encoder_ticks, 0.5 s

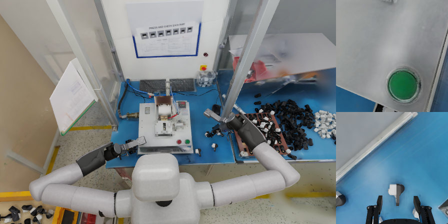R joints -63 97 57 -105 58 52 36, 421 -323 66, 30 28 -91, 69 -73 0, 59. L joints -105 75 125 -131 -45 42 -10, 387 187 27, 47 -26 -84, -87 -29 -40, 47. Camera -136 -25 1158, 56 -2 -83, -8 -100 -3
1328,3151,2697,848,2711,2637,2460,59,856,2901,3475,562,1531,2529,1939,47

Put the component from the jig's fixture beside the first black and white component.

1328,3151,2697,848,2711,2637,2460,57,855,2903,3475,564,1531,2522,1936,0
